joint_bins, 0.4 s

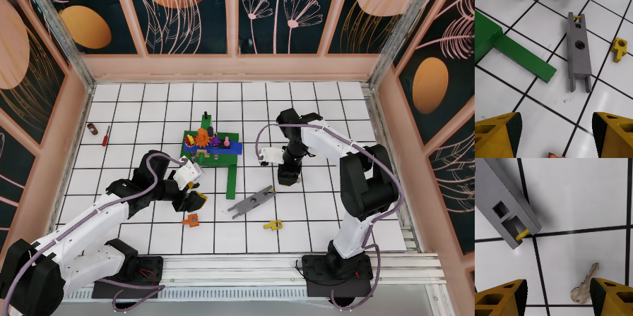R joints 22 103 72 -61 -11 -62, 280 -164 70, -11 16 -98, 99 -11 -12, 47. L joints -30 60 32 -22 29 14, 194 95 131, 24 -71 -66, -85 -48 21, 51. Camera -167 -5 967, 49 -1 -87, -1 -100 1

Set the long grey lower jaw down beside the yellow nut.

118 143 149 120 136 162 133 82 153 120 165 92 108 142
